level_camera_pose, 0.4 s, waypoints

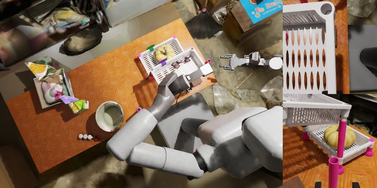R 465 1093 288, -96 26 12, 13 0 99, 44. L 242 1009 152, 40 91 15, 46 -6 -88, 12. Camera 1258, 0 100 9, 100 0 0
R616773322404526512513500599044 L560752288540591515546494412012

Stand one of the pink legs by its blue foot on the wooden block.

L561755287538591518546498411000
